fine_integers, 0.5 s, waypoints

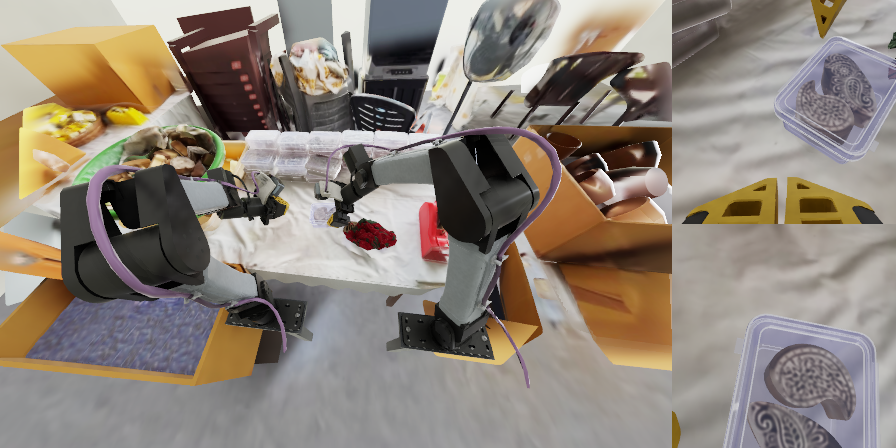R 322 101 89, -2 72 -70, 95 24 21, 92. L 304 235 115, 58 -61 -53, -73 -69 0, 0. Camera -77 4 569, 57 11 -81, 12 -99 -5
32199,10072,8874,-14651,-20606,-8470,9175,30434,23508,11495,22592,-9795,12477,0

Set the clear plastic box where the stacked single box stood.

32527,12143,5582,-14378,-20932,-8710,9300,30427,23481,11519,22568,-9798,12488,39
